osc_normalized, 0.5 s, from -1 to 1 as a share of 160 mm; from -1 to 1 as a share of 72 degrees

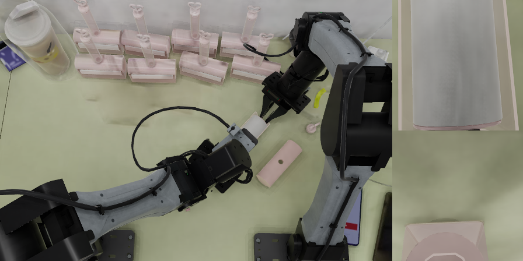R 295 -162 38, -44 40 -81, -68 -74 1, 14. L 202 -72 31, 43 -38 -82, -69 -73 -2, 13. Camera 46 -4 812, 26 1 -96, 2 -100 0

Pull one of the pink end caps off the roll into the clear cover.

[-0.010, 0.013, 0.114, 0.000, 0.000, 0.000, 0.74, 0.001, -0.001, 0.189, -0.020, -0.020, 0.004, 0.74]
